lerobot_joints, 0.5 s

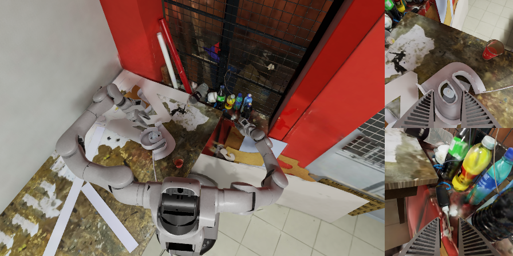R joints -47 -51 -40 -71 22 -12 21, 674 -326 72, 70 28 -66, 61 -72 34, 32. L joints -3 76 75 -99 -23 23 -77, 501 265 290, 2 -42 -91, -100 -5 0, 49. Camera -183 -50 1529, 47 3 -88, 7 -100 1
{"right_j1.pos": -47.4, "right_j2.pos": -50.6, "right_j3.pos": -40.0, "right_j4.pos": -71.3, "right_j5.pos": 21.7, "right_j6.pos": -11.9, "right_j7.pos": 21.3, "right_grip.pos": 27, "left_j1.pos": -2.8, "left_j2.pos": 75.6, "left_j3.pos": 75.1, "left_j4.pos": -98.7, "left_j5.pos": -23.5, "left_j6.pos": 22.6, "left_j7.pos": -77.4, "left_grip.pos": 41}

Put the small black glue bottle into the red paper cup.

{"right_j1.pos": -45.5, "right_j2.pos": -48.6, "right_j3.pos": -41.4, "right_j4.pos": -67.3, "right_j5.pos": 19.7, "right_j6.pos": -9.8, "right_j7.pos": 22.5, "right_grip.pos": 20, "left_j1.pos": -2.8, "left_j2.pos": 75.6, "left_j3.pos": 75.1, "left_j4.pos": -98.7, "left_j5.pos": -23.5, "left_j6.pos": 22.6, "left_j7.pos": -77.4, "left_grip.pos": 42}
